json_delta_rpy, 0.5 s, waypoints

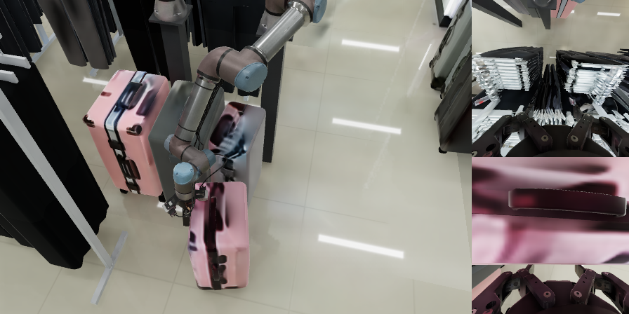R -774 -27 491, -9 3 -100, -96 -27 8, 88. L 376 319 1382, 48 2 -87, -3 100 1, 88. Camera -1523 -431 1997, 59 15 -80, 23 -97 -1

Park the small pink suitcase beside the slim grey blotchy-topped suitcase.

{"right": {"position": {"x": 14.8, "y": -143.5, "z": 1.9}, "rotation": {"roll": -2.0, "pitch": -1.4, "yaw": 10.3}}}
